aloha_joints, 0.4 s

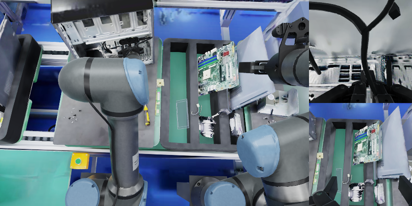R joints -72 -53 -111 -78 83 14, 370 -289 443, 48 2 -87, 3 -100 -1, 88. L joints -90 -135 -115 30 100 -9, 699 139 23, 76 17 -63, 22 -97 0, 6. Camera 63 3 994, 33 0 -94, 2 -100 1
[-1.575, -2.353, -2.006, 0.518, 1.752, -0.164, 0.07, -1.257, -0.926, -1.935, -1.356, 1.441, 0.240, 1.00]

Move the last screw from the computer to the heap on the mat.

[-1.575, -2.330, -2.009, 0.501, 1.752, -0.164, 0.01, -1.257, -0.926, -1.935, -1.356, 1.441, 0.240, 1.00]
